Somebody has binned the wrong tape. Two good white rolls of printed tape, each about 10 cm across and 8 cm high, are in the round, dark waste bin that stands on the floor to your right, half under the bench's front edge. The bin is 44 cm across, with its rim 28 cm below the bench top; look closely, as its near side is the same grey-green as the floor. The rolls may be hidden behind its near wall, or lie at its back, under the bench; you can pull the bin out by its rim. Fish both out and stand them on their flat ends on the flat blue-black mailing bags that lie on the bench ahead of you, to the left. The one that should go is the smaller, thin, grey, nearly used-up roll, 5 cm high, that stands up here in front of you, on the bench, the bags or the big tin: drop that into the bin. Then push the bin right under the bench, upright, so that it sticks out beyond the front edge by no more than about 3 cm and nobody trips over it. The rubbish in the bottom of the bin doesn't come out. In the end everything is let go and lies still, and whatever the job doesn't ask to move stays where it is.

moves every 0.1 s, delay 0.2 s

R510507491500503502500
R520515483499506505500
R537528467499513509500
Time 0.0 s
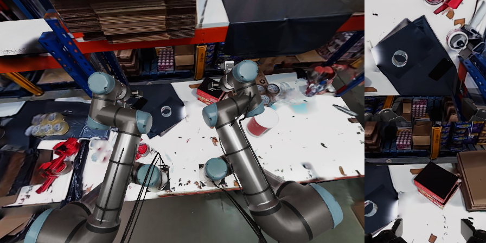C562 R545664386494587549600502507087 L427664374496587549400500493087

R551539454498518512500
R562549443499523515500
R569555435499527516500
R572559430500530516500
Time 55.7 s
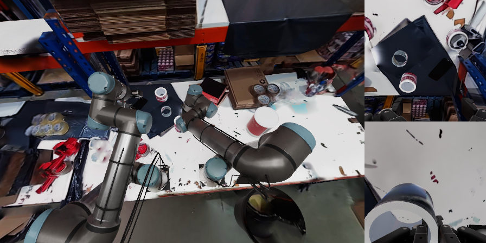C562 R490732360476593474534483408015 L427664374496587549400500493087

R396522536512469504490
R405531532511472503490
R428539524508479501490
R448545516506485499490
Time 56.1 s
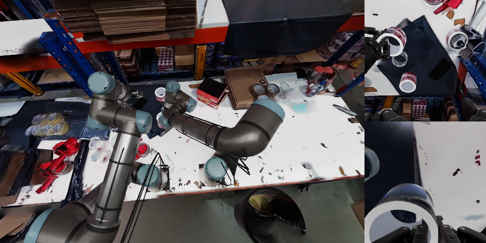C562 R460735369479595477562495422015 L427664374496587549400500493087

R469542510503491498490
R483538505502495498490
R492531503501497499490
R496526502
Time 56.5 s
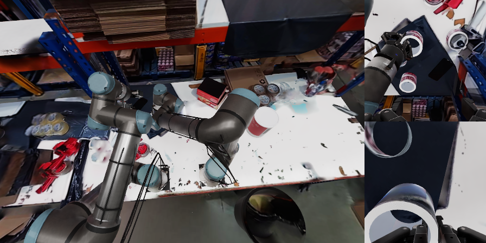C562 R448744373482596479571498429015 L427664374496587549400500493087

R499519500
R500513500
R500508500
R500505500
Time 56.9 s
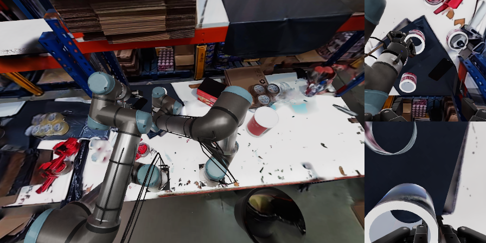C562 R447750373483596479572498431015 L427664374496587549400500493087

R500503500
R500502500
hold
hold
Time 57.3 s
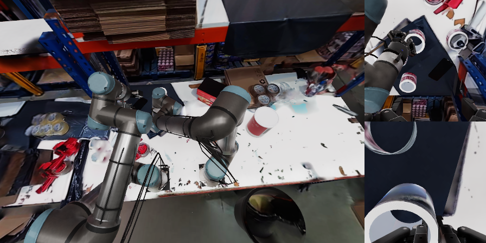C562 R447751373483596479572498431015 L427664374496587549400500493087

hold
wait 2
R500499500500500500530
R500499500500500500530
R500499500500500500530
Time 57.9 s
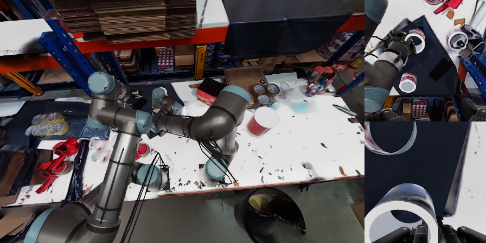C562 R447752373483596479572498431015 L427664374496587549400500493087

R500498501500500500530
R502489503500500500521
R503479505
R506467507
